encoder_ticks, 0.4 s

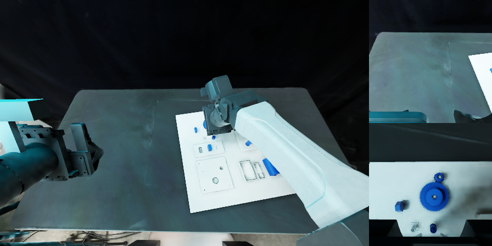R joints 20 132 115 -49 5 9, 479 -86 59, 41 6 -91, 16 -99 1, 29. L joints 1 72 72 -41 -1 0, 338 258 233, 75 2 -67, 2 -100 -1, 74. Camera 232 14 552, 51 3 -86, 1 -100 -2
2270,3549,3356,1488,2101,2156,29,2057,2869,2864,1580,2042,2049,74

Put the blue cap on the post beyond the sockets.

2267,3553,3352,1491,2095,2150,29,2057,2869,2864,1580,2042,2049,74
